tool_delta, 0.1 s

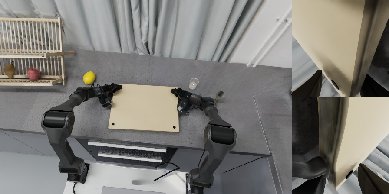R 192 841 566, -57 51 65, -70 -71 -6, 42. L -146 844 589, 70 49 52, -66 73 18, 45. Camera 883, 2 85 53, 100 -2 0

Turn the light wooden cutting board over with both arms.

R511496502509502484495 L503508499488500519493
